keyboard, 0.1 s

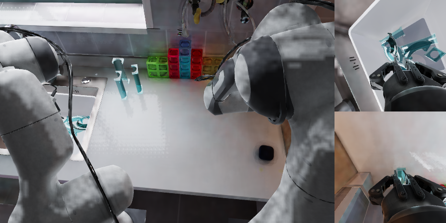R 202 867 598, 4 97 25, -99 1 10, 23. L -544 1005 608, 33 93 16, -51 32 -80, 27. Camera 1117, -5 84 53, 100 6 0

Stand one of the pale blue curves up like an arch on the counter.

R> f4 x23 L> d7 f8 s1
